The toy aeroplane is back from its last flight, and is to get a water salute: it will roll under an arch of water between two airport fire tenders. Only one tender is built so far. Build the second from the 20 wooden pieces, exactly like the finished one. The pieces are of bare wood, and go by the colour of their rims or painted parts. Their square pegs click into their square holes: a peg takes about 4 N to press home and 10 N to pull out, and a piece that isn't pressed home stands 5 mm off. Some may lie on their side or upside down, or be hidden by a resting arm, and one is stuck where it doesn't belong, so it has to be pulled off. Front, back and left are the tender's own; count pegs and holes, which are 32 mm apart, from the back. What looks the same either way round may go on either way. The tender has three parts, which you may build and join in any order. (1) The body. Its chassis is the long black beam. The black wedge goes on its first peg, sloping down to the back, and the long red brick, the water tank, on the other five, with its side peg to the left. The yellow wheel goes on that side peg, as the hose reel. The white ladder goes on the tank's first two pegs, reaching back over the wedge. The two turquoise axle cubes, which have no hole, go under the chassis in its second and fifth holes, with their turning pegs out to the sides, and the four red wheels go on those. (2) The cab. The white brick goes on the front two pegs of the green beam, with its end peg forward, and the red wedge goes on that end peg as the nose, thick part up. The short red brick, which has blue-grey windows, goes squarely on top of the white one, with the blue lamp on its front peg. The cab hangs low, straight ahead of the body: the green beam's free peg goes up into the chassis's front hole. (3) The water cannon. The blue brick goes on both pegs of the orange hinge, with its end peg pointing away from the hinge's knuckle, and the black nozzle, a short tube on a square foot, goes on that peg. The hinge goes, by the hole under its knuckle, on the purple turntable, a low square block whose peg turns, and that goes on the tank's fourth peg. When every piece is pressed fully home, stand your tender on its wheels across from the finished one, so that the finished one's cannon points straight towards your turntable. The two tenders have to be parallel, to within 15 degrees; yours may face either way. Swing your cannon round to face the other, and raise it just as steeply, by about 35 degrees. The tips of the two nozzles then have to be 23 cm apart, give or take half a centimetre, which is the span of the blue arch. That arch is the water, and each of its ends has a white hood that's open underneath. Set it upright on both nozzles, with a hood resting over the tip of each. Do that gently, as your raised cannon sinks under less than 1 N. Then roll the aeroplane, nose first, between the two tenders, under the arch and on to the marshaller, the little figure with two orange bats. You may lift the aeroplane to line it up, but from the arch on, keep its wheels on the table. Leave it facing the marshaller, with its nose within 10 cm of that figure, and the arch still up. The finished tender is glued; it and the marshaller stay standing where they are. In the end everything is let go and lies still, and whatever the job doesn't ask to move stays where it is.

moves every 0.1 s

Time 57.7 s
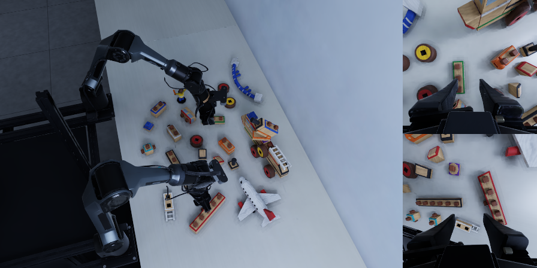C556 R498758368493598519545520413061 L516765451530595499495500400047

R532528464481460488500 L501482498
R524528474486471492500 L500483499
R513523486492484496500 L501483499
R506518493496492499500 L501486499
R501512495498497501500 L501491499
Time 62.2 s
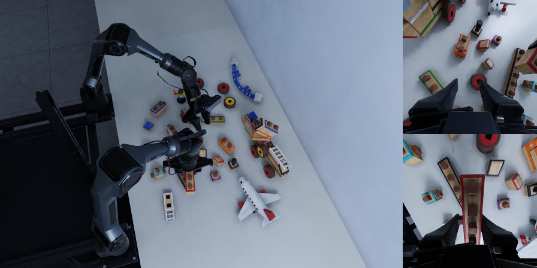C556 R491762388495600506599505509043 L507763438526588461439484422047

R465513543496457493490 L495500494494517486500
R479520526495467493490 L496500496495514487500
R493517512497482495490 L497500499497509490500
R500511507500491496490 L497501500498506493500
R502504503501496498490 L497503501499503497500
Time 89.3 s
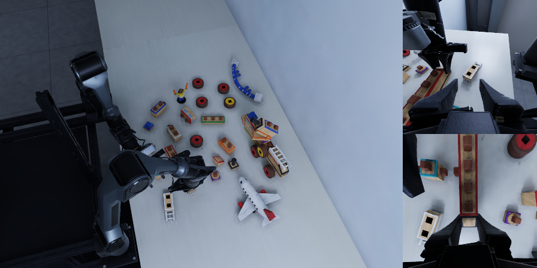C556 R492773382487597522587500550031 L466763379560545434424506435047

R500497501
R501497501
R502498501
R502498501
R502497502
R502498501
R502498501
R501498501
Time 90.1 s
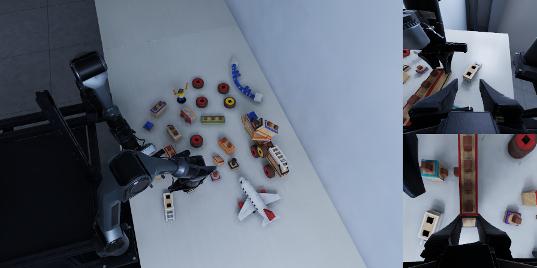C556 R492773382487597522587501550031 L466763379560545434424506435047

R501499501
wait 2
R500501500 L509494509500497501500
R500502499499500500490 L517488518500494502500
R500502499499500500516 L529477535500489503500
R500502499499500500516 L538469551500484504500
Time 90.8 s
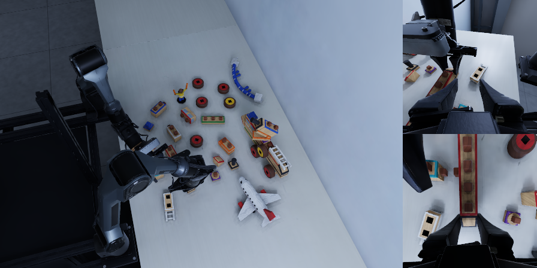C556 R492773382487597522587501550035 L470760383562546437427506432047

R500502499500500500511 L538467562501482505500
R499502498 L534468567502482506500
R500497497 L525474563502484506500
R501491495 L518478557502486505500
R502480493499501501500 L510485544501489504500
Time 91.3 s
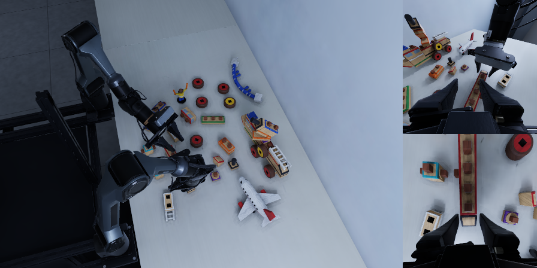C556 R492771382487597522587500550046 L485745409573551454446502416047

R503471492 L506489533501492503500
R496467496491507499500 L502495520501496502500
R488467501484512497500 L500498512
R475481493477517494500 L499500507
R466494482474520493500 L499500505
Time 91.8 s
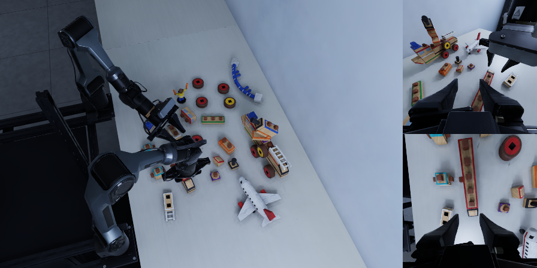C556 R488759381494600507592503539046 L486744415574552458450502414047

R461511464472521491500 L499499504
R459522450471521490500 L499499504
R469527452477515492500 L500500504
R481527461484510494500 L500500503
R493520477493505497500
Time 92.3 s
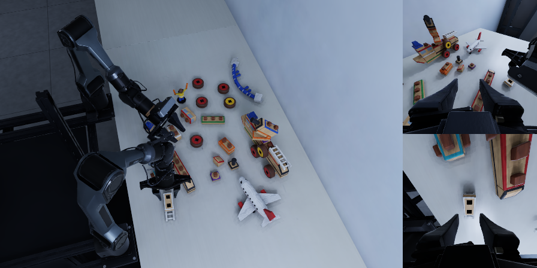C556 R474765366502597475598502517046 L486744416574553459450502413047

R499516489498502498500
R501511497
R500508498
R500506498
R499505497
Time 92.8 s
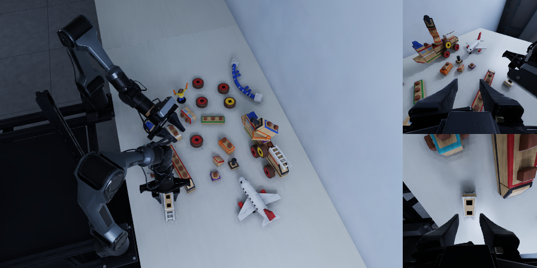C556 R474768364504597475599500516046 L486743416574553459450502413047

R499504498
R500503499
hold
hold
hold
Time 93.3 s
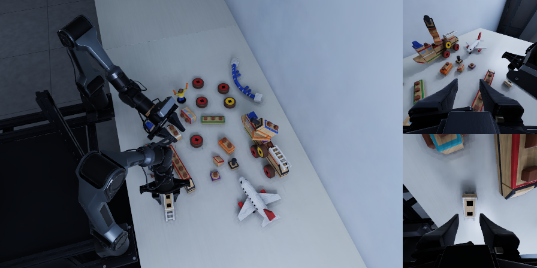C556 R474769364504597475599500516046 L486743416574553459450502413047

hold
R501508498
R502516495
R502521494
R502521495
R502516497
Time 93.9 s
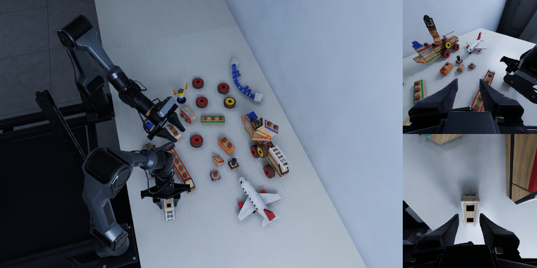C556 R475775362504597474599501517046 L486743416574553459450502413047

R502511498
R501505498
R501502499
hold
hold
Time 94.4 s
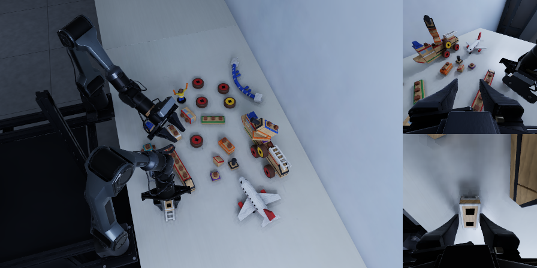C556 R475777362504597475599500517046 L486743416574553459450502413047

R501500499499501500475
R501500499499501500475
R501500500500501500486
R500500500500501500490
R500500500500500500490
R500500500500500500490
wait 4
R499494500 L502503510496493506500
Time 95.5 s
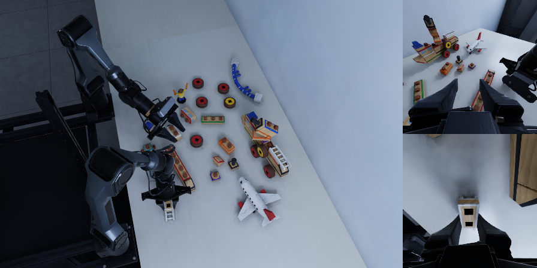C556 R475777361504597474599500516031 L486743416574553459451501413047

R499489500 L503505521493486511500
R493477509504499505490 L502510536486476520500
R487466520510499509490 L500513546481467526500
R479461543521497516490 L493515548475462531500
R473462559530495520490 L487515545472460533500
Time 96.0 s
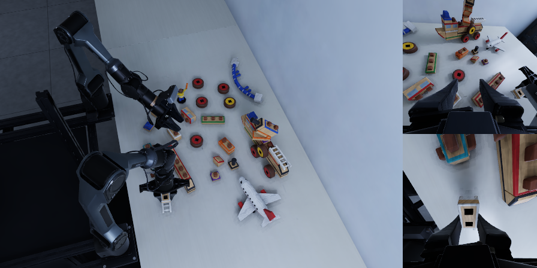C556 R471769369494599486598509518031 L485748433569567474491472404047

R474458571537493520490 L481511536469460533500
R478454576541492517490 L477508529467461532500
R486445575543491512490 L475501518464462531500
R491439572543491507490 L475496509462464530500
R496433565542492503490 L475488499460465529500
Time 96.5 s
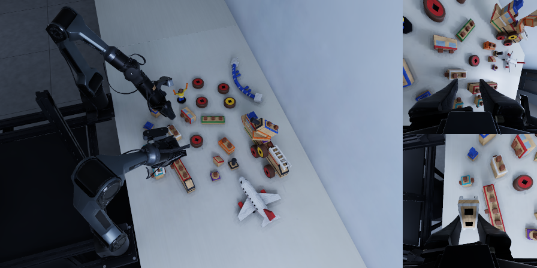C556 R466754394474591532594516532031 L475752444551582473552446434047

R499429559541492500490 L476481493458467528500
R501433547536493498490 L478470485456469527500
R501438538532494497490 L480462480454472526500
R500450526524496497490 L483450474451475525500
R500459519519497497490 L485441472449477523500
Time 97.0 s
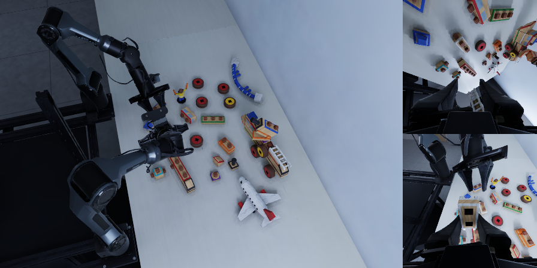C556 R467732413471568567591498541031 L464741439539572442590457508047

R498472511512497498490 L487431471448482521500
R497481506508498498490 L489424472448485518500
R497486503505498499490 L495437473459491513500
R497487502504498499490 L500453473470496508500
R497488502504499499490 L504473480483499503500
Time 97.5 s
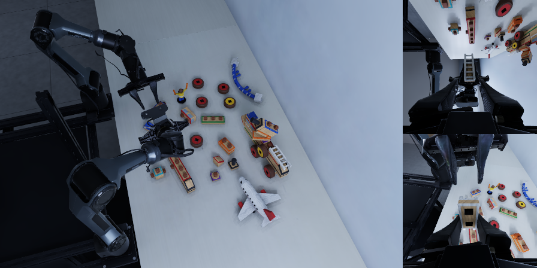C556 R468729415471565571591494542031 L460719428541540418591492541047

R496488502504499499490 L504486485492500500500
R497490502503499499490 L503492490496501499500
R498493502 L504495495
R498497501 L504496497
R498499501 L504497497
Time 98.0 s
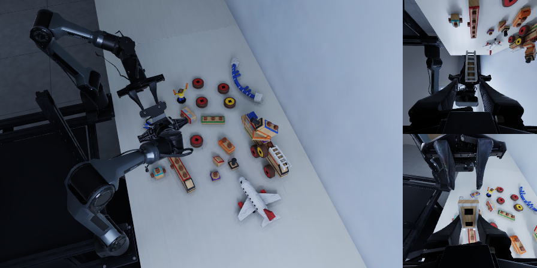C556 R467727415472563572590492542031 L460717426541536416591494542047

L504497497
L503497497
L503497498
L502497499
L501498499
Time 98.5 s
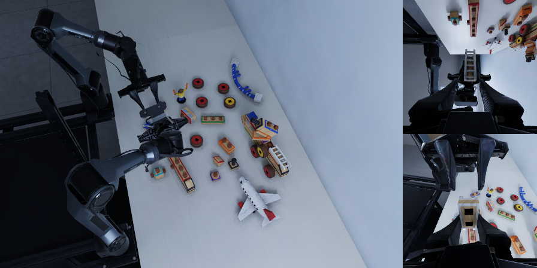C556 R467727415471563573590492542031 L461717425541535416591494542047

hold
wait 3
L505504493
L511508486499501499500
L513509483
L512508483
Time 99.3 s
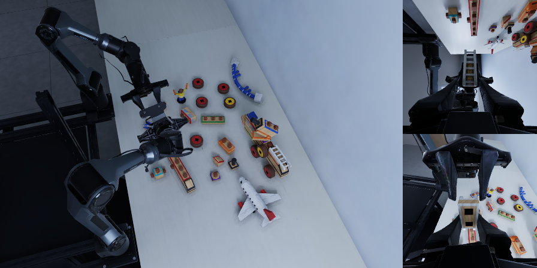C556 R467727416471563573590492542031 L463719421539534415591494540047

L508505487
L506503491
L504502496
L502501499
hold
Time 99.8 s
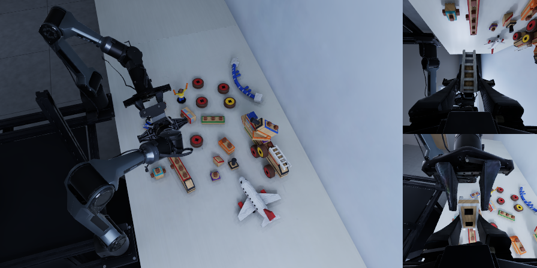C556 R467727416471563573590492542031 L466720418540534415591494540047

hold
L500500500500500500474
L500500500500500500474
L500500500500500500487
L500500500500500500491
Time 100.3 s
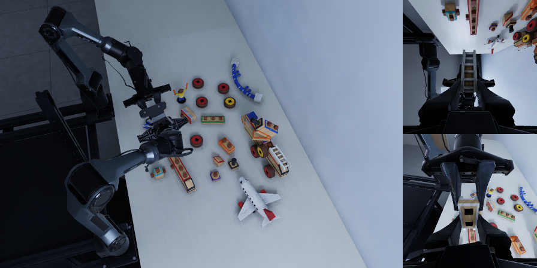C556 R467727416471563573590492542031 L466720418540534415591493540031

L500500500500500500491
L500500500500500500491
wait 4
R502501499
R503502499499501500490
R503502499499501500517
R502501499500501500517
R502501499500500500512
R502502500
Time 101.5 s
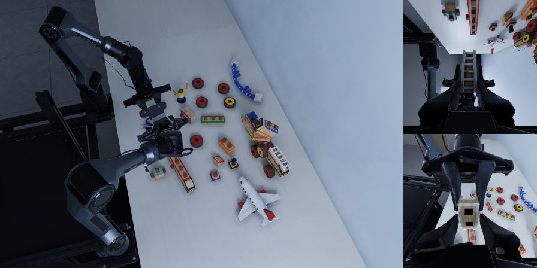C556 R467727416471563573590492542047 L466720418540534415591493540031

R502501500
R502501500
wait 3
R502497495
R503493490
R510493475498504502500 L499513503508502500490
R516494462496507504500 L498527505516504501490
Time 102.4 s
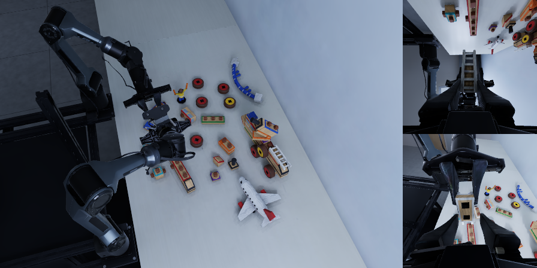C556 R471725411474562574592493539047 L466722418539537416592492539031

R520518447492517509500 L501546515529507499490
R520542439489525514500 L503558524539509497490
R512560435487530517500 L511558535545510492490
R507565434486532518500 L519552542547510489490
R497563435487533518500 L528539544545511484490
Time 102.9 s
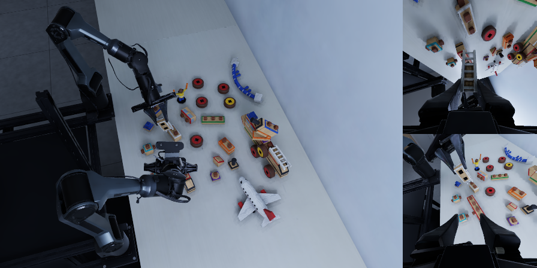C556 R477741389485569571599515507047 L468741428533571437594472519031

R488561437487534518500 L534529544544512481490
R479552446489531517500 L540515539541515477490
R476544454491528516500 L544506535540517474490
R478531468494521512500 L547495524537521472490
R482522478496515509500 L549488514535524471490
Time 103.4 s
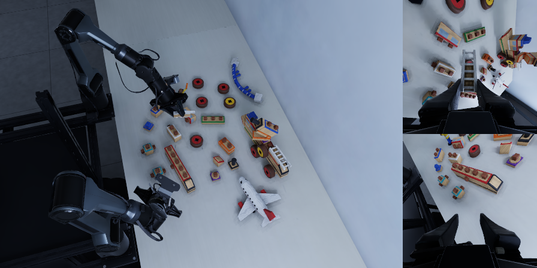C556 R468761367496577564586535463047 L483748443546585474582448475031

R489511489498509505500 L548482500532528470490
R495505495499504502500 L546478490530531469490
R498501498 L540478476528535470490
R498501499 L534478466527538471490
R498501499 L525482454526542473490
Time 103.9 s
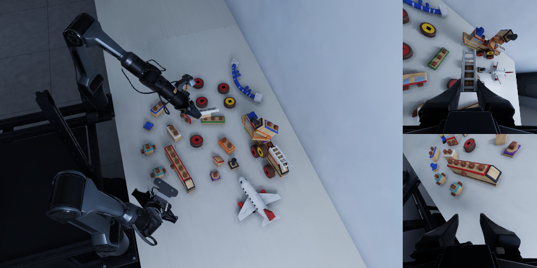C556 R466764364497578563582538457047 L501741439567572482537446425031

R498501499 L517486446525544475490
L505495440524548477490
L496501436523550480490
L482513436523553484490
L471521437523555486490
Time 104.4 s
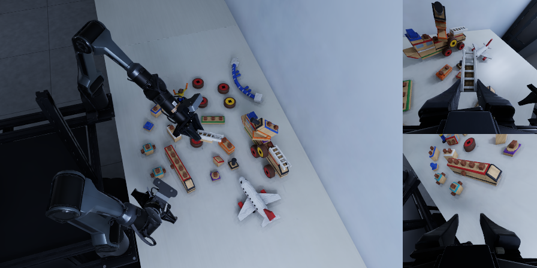C556 R466764364497578563582538456047 L503742412564562455459478411031

L459534445523555490490
L452541452522554493490
L460539467517541495490
L470533479511528497490
L484521490505514498490
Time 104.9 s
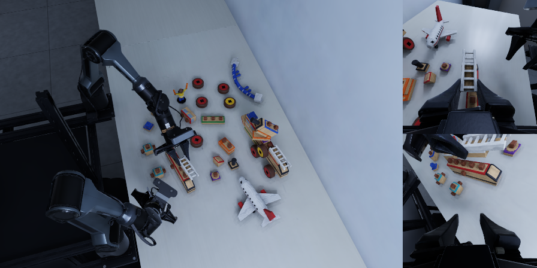C556 R466764364497578563582538456047 L489758395537572441415500447031

L492512495502506499490
L496505497
L497502499
L497501500
L497500500
L497500500
L497500500
L497500501
L498500501
L498500500
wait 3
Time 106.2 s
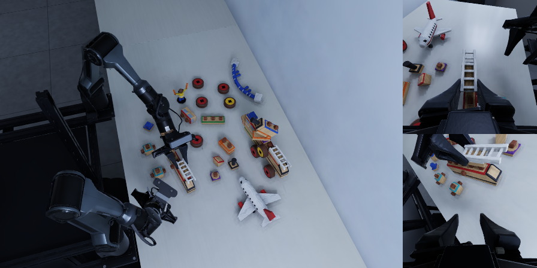C556 R466764364497578563581538456047 L487760394535572440413501450031

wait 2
L497500501
L495502502500500502490
L496501502
L498499500
hold
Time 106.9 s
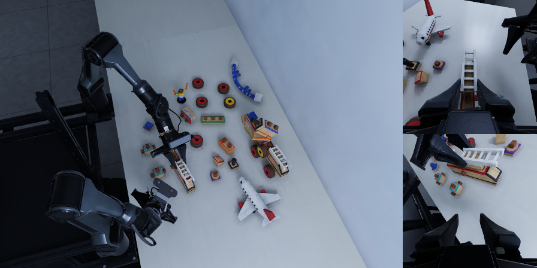C556 R466764364497578563581538456047 L486761394533573440414498450031

hold
hold
hold
hold
hold
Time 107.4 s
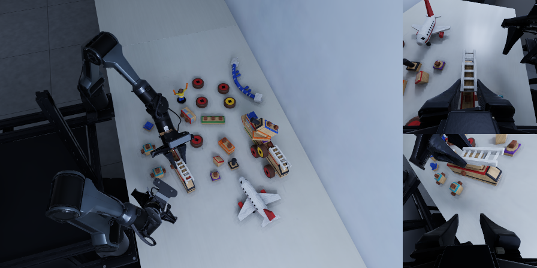C556 R466764364497578563581538456047 L486760394534573440413499450031

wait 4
L501500500
L502501500501499499490
L501502500
L501503500
L502504501
L502505501
L502505501
L502505501
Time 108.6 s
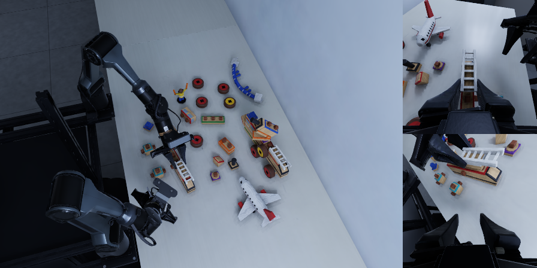C556 R466764364497578563581538456047 L486760394534572440413500450031

L502505501
L502505502
L502505501
L501505501
L501505501
L501504501
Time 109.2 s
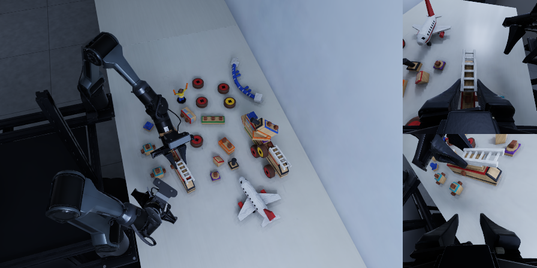C556 R466764364497578563581538456047 L486761394535573441414500449031

L500502501
hold
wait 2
L498508502501500501490
L497517504502500501490
L494524508505500503490
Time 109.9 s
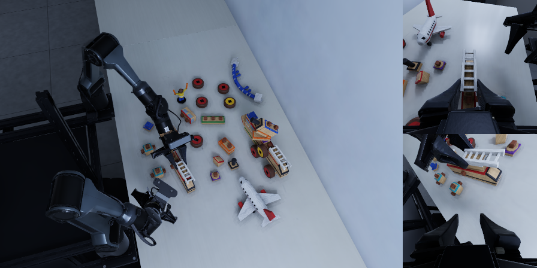C556 R466764364497578563581538456047 L486762394535572440414501449031

L491531512507500505490
L488537516509500506490
L487537518510500506490
L486540520510500507490
L486540520511499507490
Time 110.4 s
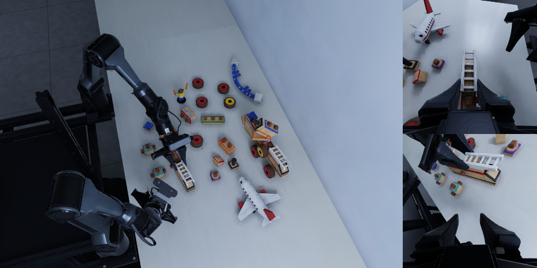C556 R466764364497578563581538456047 L486764394535573441414500450031

L486540520510499507490
L487538520510499507490
L487538520510500506490
L487536519510500506490
L492521512506499504490
L497506505502499502490
L500497500500499501490
L501490497498500500490
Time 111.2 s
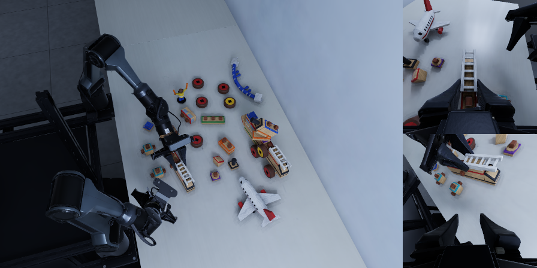C556 R466764364497578563581538456047 L486764394534573441414499449031

L501492498
L501494499
L502494499
L502494499
L502494499
L502494499
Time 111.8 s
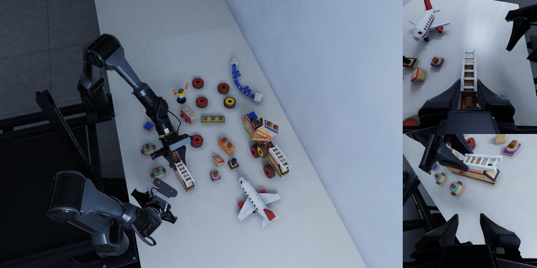C556 R466764364497578563581538456047 L485764395534574442414499449031

L502494498
L502494498
L502495498
L502495498
L502495498
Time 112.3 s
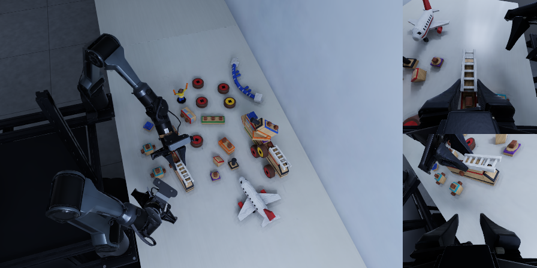C556 R466764364497578563581538456047 L485764395533574442414499450031

L501496498
L501497498
L500498499
hold
hold
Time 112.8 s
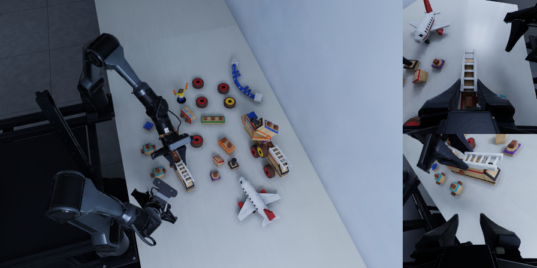C556 R466764364497578563581538456047 L486763394534573441414500450031

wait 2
R509498502499496498500 L499502500
R518496503497491496500 L498503500500500501490
R539491508495483490500 L498503500500500501518
R553488512493478486500 L498503500500500501518
R562485519493476483500 L498504501500500501512
